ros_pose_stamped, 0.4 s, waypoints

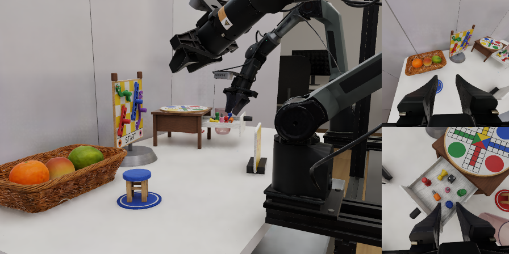R 355 -274 116, 23 43 -87, 88 -47 0, 33. L 233 272 278, 82 -20 -54, -24 -97 0, 39. Camera -123 877 282, 48 -86 -18, -87 -49 0
right_pose: {position: {x: 0.3550, y: -0.2735, z: 0.1163}, orientation: {x: -0.829, y: -0.499, z: -0.217, w: 0.129}}
right_gripper: {position: 0.0326}
left_pose: {position: {x: 0.2327, y: 0.2715, z: 0.2784}, orientation: {x: 0.872, y: -0.107, z: 0.475, w: 0.056}}
left_gripper: {position: 0.0394}

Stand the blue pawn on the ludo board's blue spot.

right_pose: {position: {x: 0.3585, y: -0.2684, z: 0.1131}, orientation: {x: -0.830, y: -0.495, z: -0.224, w: 0.128}}
right_gripper: {position: 0.0321}
left_pose: {position: {x: 0.2334, y: 0.2714, z: 0.2784}, orientation: {x: 0.872, y: -0.109, z: 0.474, w: 0.056}}
left_gripper: {position: 0.0397}
